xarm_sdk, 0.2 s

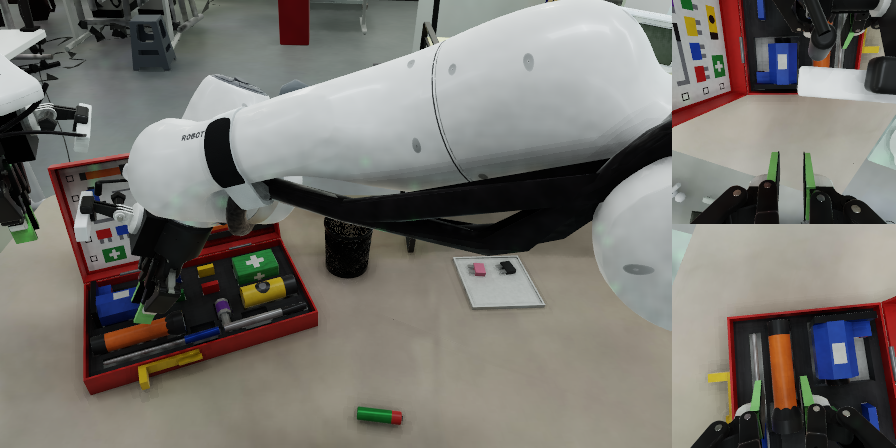R 373 272 76, -18 46 -87, 93 36 0, 36. L 379 393 213, 0 0 -100, -93 -36 0, 20. Camera -83 26 582, 79 -4 -61, -2 -100 3
right.set_servo_cartesian([372.8, 272.0, 76.3, 179.9, -29.8, 111.2])
right.set_gripper_position(377)
left.set_servo_cartesian([378.6, 393.1, 212.8, -179.8, 0.0, -68.7])
left.set_gripper_position(202)

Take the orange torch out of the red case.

right.set_servo_cartesian([371.7, 273.4, 77.9, 180.1, -30.0, 111.3])
right.set_gripper_position(371)
left.set_gripper_position(210)
